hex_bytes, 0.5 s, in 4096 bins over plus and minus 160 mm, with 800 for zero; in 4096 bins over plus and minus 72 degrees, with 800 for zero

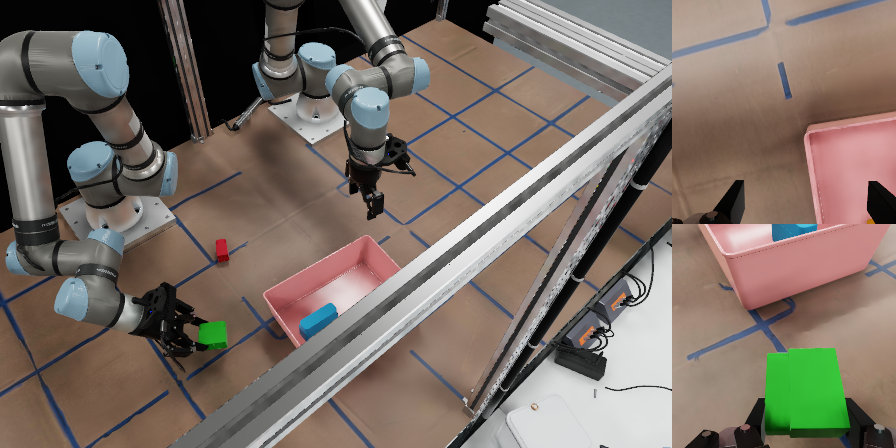R -292 1110 574, 70 71 10, 14 0 -99, 56. L 78 963 851, 0 100 0, 44 1 -90, 87. Camera 1172, 1 77 64, 100 -1 0

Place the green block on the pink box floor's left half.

E0C562A128C97FB72B97A1B49E180A80080080000A
